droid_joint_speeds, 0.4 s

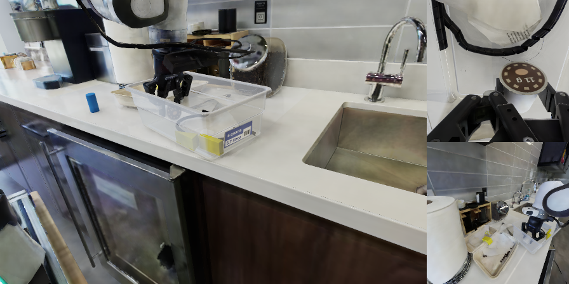R joints -2 -2 13 -144 18 143 -93, 450 115 37, -1 19 -98, -100 2 2, 45. Camera 79 -456 273, 60 65 -46, 71 -70 -6

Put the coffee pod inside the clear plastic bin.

[0.00, 0.01, -0.01, 0.01, 0.02, 0.00, -0.02, 0.94]
